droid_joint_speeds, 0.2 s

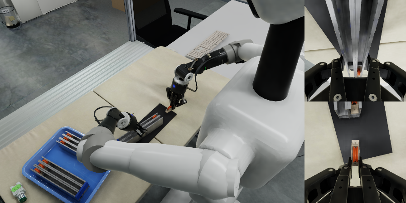R joints -49 -40 78 -93 37 -22 59, 357 -175 47, 6 20 -98, 97 -24 1, 14. L joints -68 20 -106 -67 143 38 18, 388 27 47, -9 -53 -85, 98 -18 0, 43. Camera -22 428 881, 43 -50 -75, -76 -65 0

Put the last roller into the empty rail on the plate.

[0.00, 0.14, 0.04, -0.09, 0.02, 0.12, 0.12, 1.00, 0.00, 0.00, 0.00, 0.00, 0.00, 0.00, 0.00, 0.99]
